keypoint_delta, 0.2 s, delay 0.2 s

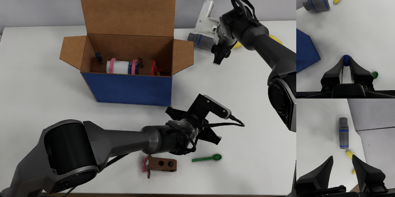R 191 753 509, 7 93 37, 37 -36 85, 54. L 106 797 273, 33 82 46, 82 0 -58, 15. Camera 851, -5 92 40, 100 5 0

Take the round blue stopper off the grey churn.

R461525527521501504498489516 L502518499498498503509498498
